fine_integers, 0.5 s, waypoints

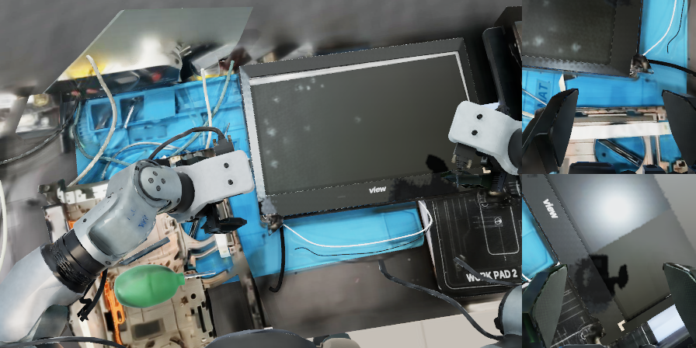R 324 -278 102, 28 44 -85, 89 -45 6, 67. L 291 21 97, 6 -59 -80, -99 -12 2, 63. Camera 110 5 928, 24 -3 -97, -10 -99 0
32418,-27783,10207,-23895,-14875,-7175,6715,29131,2134,9742,19761,-17380,6372,6311

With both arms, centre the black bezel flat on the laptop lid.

29753,-27943,6561,-20735,-19484,-3787,5976,29029,-5427,6297,18849,-18135,6518,6324
